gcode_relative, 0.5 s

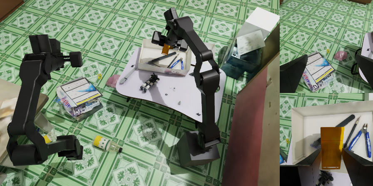R 503 -182 168, 39 9 -92, -24 -95 -20, 34. L 357 306 289, 77 -3 -64, -3 -100 1, 86. Camera -177 6 873, 49 -3 -87, -7 -100 -1

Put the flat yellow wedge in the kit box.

T1 G91 G1 X-0.1 Y1.5 Z-138.5 A-1.7 B7.8 C0.1 S30.4
